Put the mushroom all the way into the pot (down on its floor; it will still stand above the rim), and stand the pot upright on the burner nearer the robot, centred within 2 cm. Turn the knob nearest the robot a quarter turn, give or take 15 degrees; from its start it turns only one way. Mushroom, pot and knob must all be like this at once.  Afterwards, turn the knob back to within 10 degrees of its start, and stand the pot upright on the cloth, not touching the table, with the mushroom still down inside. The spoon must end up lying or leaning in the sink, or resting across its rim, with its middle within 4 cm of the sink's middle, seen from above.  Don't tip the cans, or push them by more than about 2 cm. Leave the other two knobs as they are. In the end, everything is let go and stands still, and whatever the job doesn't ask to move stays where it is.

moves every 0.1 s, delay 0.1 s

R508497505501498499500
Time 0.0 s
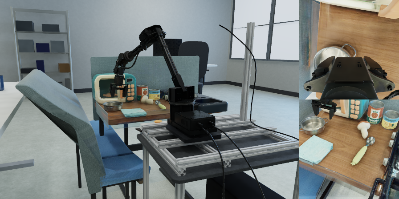C512 R462556537490599494415488448056

R518493510501497499500
R530491516502494498500
R540490523503493498500
R549491528503493497500
R554494530503492497500
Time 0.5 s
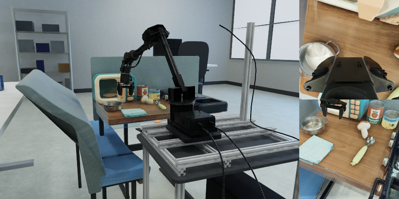C512 R473554543493600495422492438056

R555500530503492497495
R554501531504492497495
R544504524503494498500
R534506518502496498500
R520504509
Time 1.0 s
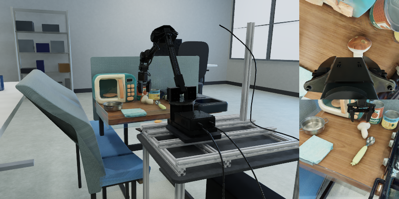C512 R496554557499600499433498426052

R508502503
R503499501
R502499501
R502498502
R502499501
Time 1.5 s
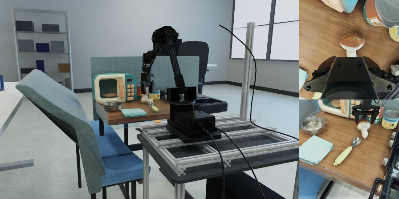C512 R498555558500600499434499425052

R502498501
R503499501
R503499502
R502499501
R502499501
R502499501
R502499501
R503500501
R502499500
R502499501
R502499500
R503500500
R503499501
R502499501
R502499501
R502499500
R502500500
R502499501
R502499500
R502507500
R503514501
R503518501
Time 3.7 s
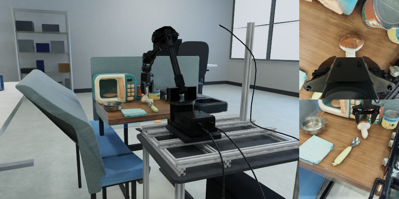C512 R498555559499600501434500425052

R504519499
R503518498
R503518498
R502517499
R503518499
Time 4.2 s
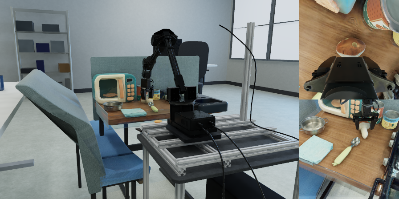C512 R498564559499600502434501425052

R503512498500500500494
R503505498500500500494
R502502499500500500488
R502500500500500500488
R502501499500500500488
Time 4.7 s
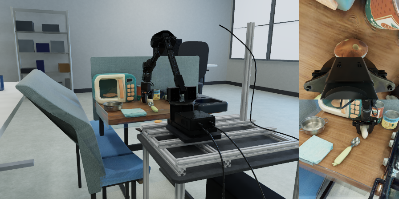C512 R498567559499600501434500425039

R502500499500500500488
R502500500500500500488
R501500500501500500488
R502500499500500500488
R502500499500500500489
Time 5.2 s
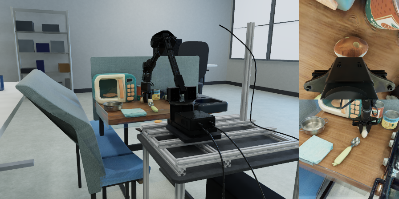C512 R498568559499600501434500425018

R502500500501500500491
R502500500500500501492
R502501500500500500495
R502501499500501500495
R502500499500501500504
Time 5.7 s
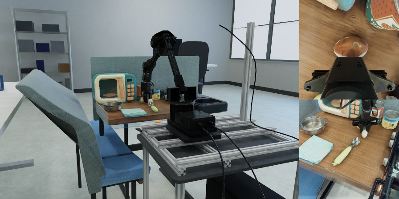C512 R498568559499600501435500424015

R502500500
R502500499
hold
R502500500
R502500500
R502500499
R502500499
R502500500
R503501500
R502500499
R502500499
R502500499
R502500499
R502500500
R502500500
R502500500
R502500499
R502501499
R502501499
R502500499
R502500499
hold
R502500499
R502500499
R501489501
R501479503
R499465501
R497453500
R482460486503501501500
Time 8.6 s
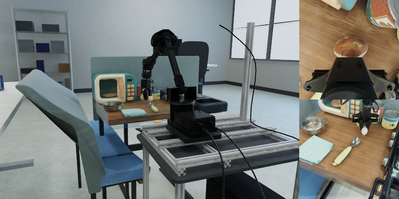C512 R498561558500600498435498424015

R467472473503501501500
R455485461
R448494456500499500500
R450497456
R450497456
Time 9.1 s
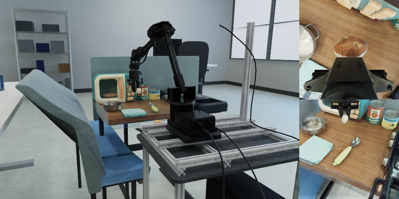C512 R481551544500600500432499427015

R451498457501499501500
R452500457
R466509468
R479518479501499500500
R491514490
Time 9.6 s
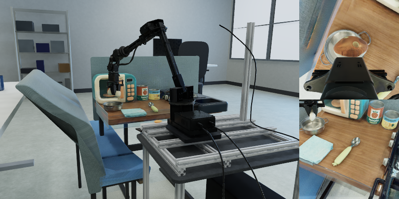C512 R460552525498600501433500426015

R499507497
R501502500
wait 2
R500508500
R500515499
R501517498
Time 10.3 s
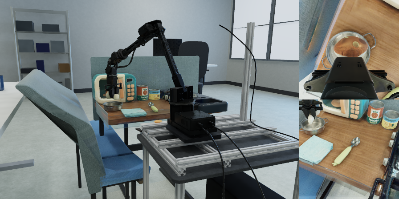C512 R459555525498600502432500427015

R502515499
R501513499
R501514499
R500513499
R501513499
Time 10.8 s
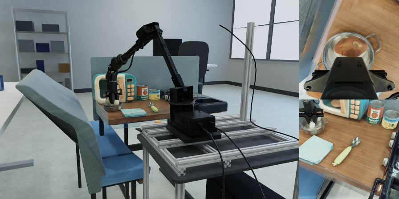C512 R459562525498600502432500427015

R501513499
R500513499
R501509499
R501504499
hold
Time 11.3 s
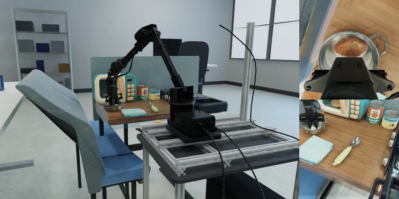C512 R459567525499600502432500427015

hold
R501501499
R501501499
hold
R500501500500500500524
R501501500500500500524
R501501500500500500515
R500500500
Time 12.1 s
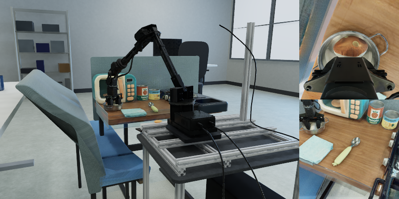C512 R459567524499600502432500427037

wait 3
R500490500
R499480501
R499470502499506502500
R498464502498511504500
R508473508497518507493
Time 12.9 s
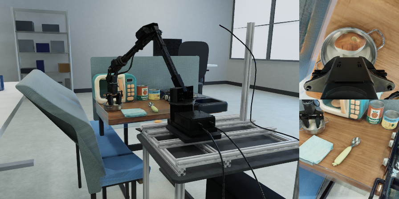C512 R459562524500600500429500429038

R520486513496525509493
R528494517496526508492
R529499516496523507500
R516499509498513504500
R506498504499505501500
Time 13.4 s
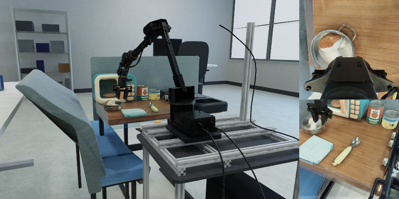C512 R468557529488599495410487459028

R501498502
R499498501
R499498500
hold
R500498501
hold
R499497500
R499498500
R499498500
hold
R499498500
hold
R499498500
hold
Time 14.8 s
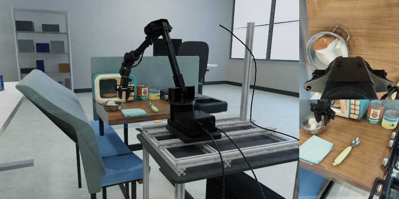C512 R469557530487599495409486461028

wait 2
R498509501
R496518502
R496522501
R497524499
R496522499
R496522498
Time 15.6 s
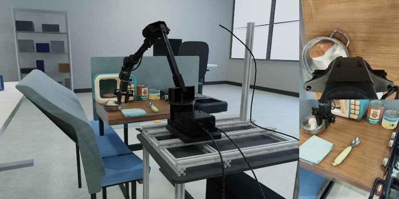C512 R467563531486599497408485463028

R498514497500499500472
R499507498500499500472
R500503498500499500486
R501503498500499499493
R500503498499499499493
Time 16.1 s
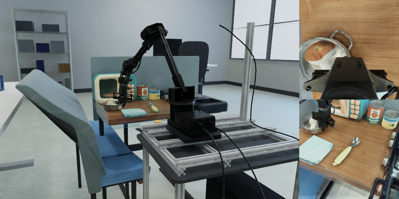C512 R466567531485599497408485463008

R501503499499499500493
R501503499
R501503499
R501502498
R501503499
R501503499
R501502499
R501503499
R501503499
R501503499
R501503499
R501503499
R501503499
R501503499
R501503499
R501503499
R501503499
R501503499
R501503499
R501503499
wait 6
R499490500
R498478502
R498463502
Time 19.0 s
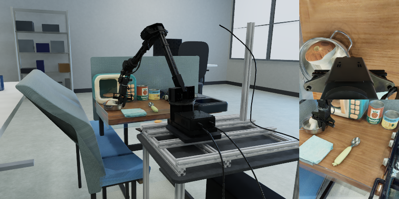C512 R466567530486599495408485463008

R498453503
R506445508504500502493
R516447509504500501493
R536461513504500501493
R554473519504502502493
